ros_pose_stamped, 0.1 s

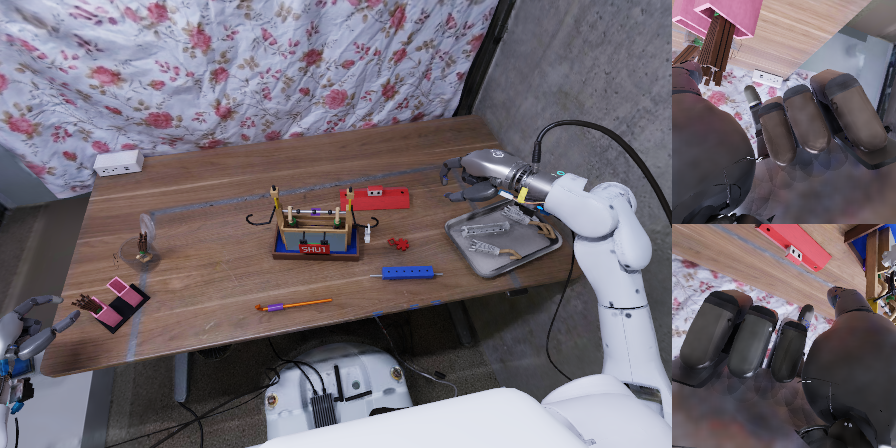R 481 -299 298, 27 35 -90, -96 10 -25, 20, tips -44 -140 235, -43 -170 238, -20 -140 138, -1 -141 133, 16 -150 128. L 417 591 141, 54 -44 -72, 66 75 3, 46, tips -89 135 214, -89 194 219, -43 153 124, -25 150 119, -9 162 112. Camera 41 38 878, 56 -10 -83, -18 -98 0
right_pose: {position: {x: 0.4810, y: -0.2987, z: 0.2979}, orientation: {x: -0.670, y: 0.707, z: 0.038, w: 0.223}}
right_gripper: {position: 0.0201}
right_thumb: {thumb_x: -0.0439, thumb_y: -0.1399, thumb_z: 0.2350}
right_index: {index_x: -0.0428, index_y: -0.1695, index_z: 0.2380}
right_middle: {middle_x: -0.0196, middle_y: -0.1398, middle_z: 0.1381}
right_ring: {ring_x: -0.0009, ring_y: -0.1415, ring_z: 0.1326}
right_little: {little_x: 0.0159, little_y: -0.1496, little_z: 0.1283}
left_pose: {position: {x: 0.4173, y: 0.5915, z: 0.1406}, orientation: {x: 0.330, y: 0.867, z: -0.118, w: 0.355}}
left_gripper: {position: 0.0456}
left_thumb: {thumb_x: -0.0886, thumb_y: 0.1346, thumb_z: 0.2139}
left_index: {index_x: -0.0887, index_y: 0.1937, index_z: 0.2187}
left_middle: {middle_x: -0.0430, middle_y: 0.1528, middle_z: 0.1245}
left_ring: {ring_x: -0.0251, ring_y: 0.1502, ring_z: 0.1187}
left_little: {little_x: -0.0087, little_y: 0.1619, little_z: 0.1116}

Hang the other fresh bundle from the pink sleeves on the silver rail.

right_pose: {position: {x: 0.4810, y: -0.2986, z: 0.2978}, orientation: {x: -0.670, y: 0.707, z: 0.038, w: 0.223}}
right_gripper: {position: 0.0232}
right_thumb: {thumb_x: -0.0439, thumb_y: -0.1401, thumb_z: 0.2350}
right_index: {index_x: -0.0427, index_y: -0.1693, index_z: 0.2379}
right_middle: {middle_x: -0.0196, middle_y: -0.1399, middle_z: 0.1380}
right_ring: {ring_x: -0.0008, ring_y: -0.1414, ring_z: 0.1328}
left_pose: {position: {x: 0.4201, y: 0.5865, z: 0.1346}, orientation: {x: 0.330, y: 0.867, z: -0.118, w: 0.353}}
left_gripper: {position: 0.0478}
left_thumb: {thumb_x: -0.0885, thumb_y: 0.1347, thumb_z: 0.2138}
left_index: {index_x: -0.0885, index_y: 0.1935, index_z: 0.2187}
